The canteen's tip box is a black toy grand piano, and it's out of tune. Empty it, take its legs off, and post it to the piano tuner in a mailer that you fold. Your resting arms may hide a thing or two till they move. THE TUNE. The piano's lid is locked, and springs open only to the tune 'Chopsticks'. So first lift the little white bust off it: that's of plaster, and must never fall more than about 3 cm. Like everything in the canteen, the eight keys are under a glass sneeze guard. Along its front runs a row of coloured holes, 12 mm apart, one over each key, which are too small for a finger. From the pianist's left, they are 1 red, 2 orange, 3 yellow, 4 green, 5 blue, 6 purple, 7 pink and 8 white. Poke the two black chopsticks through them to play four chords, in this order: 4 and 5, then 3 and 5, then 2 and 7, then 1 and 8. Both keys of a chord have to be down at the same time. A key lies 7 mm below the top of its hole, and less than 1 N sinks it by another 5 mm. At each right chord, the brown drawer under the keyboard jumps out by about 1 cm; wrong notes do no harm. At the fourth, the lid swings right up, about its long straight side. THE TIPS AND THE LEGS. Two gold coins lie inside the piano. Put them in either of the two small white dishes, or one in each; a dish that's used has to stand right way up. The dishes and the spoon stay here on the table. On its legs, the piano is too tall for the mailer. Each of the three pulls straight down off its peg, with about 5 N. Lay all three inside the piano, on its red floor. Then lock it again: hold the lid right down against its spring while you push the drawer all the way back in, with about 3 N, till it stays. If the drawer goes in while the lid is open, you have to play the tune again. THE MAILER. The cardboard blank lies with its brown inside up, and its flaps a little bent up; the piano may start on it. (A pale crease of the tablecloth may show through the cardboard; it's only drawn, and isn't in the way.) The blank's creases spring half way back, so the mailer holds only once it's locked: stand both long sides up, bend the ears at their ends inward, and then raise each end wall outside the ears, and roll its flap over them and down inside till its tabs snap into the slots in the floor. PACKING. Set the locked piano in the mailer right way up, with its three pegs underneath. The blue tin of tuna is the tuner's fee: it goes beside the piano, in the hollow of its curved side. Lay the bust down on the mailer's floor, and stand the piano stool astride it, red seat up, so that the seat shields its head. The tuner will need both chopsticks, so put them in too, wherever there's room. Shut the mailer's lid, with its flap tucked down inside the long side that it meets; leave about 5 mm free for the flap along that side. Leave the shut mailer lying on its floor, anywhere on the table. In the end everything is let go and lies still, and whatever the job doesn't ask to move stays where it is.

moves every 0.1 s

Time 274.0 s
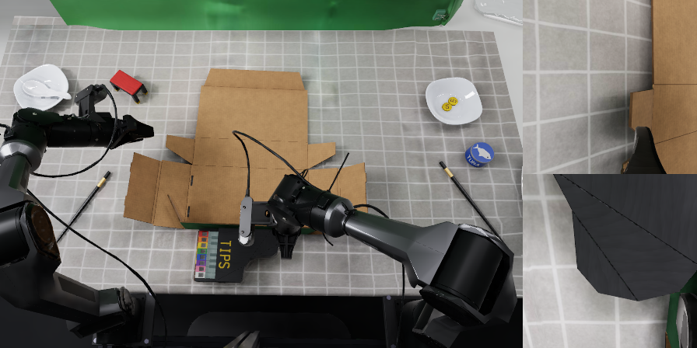C570 R510702295499600500502500600002 L435688343562572531577437495034

L503495506501499496500
L503496504501500497500
L503496504
L503496504
L503496504
L503496503
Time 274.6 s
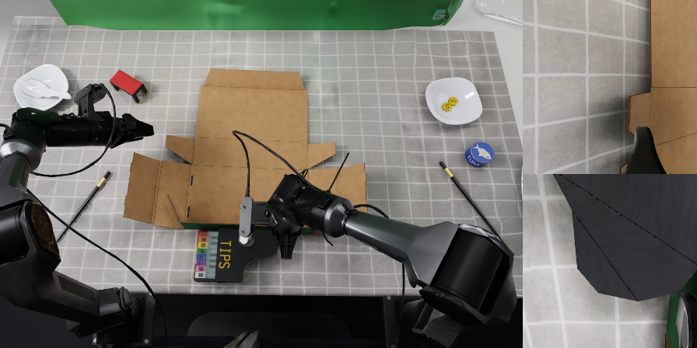C570 R510702295499600500502500600002 L435688344562572531576436495034

L503496503
L502497503
L502497502
L502498502
L502498502
L502498502
L502498502
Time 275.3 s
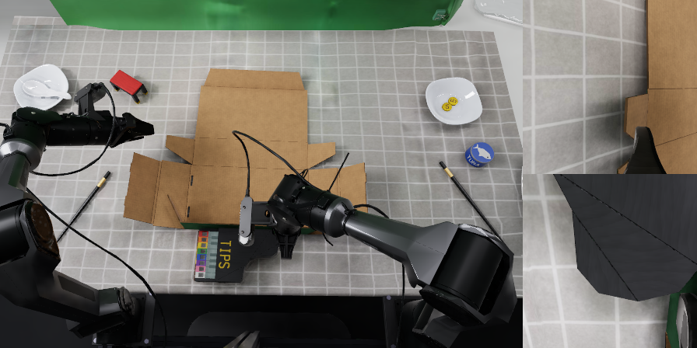C570 R510702295499600500502500600002 L435687344563571531576435495034

L502498502
L501498502
L501498501
hold
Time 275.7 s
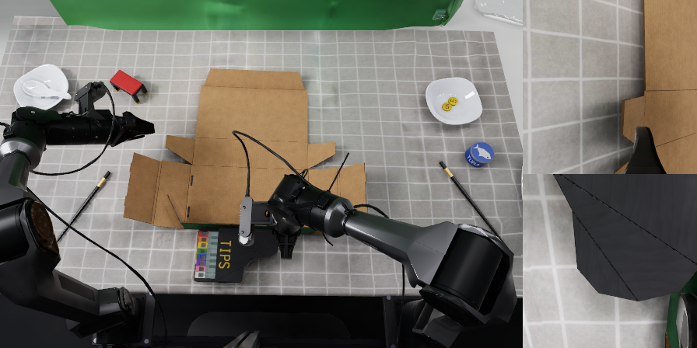C570 R510702295499600500502500600002 L435687344564570531575434495034

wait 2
L506513504499501498500
L511527508498503497500
L512531509498504497500
L513534508499503499500
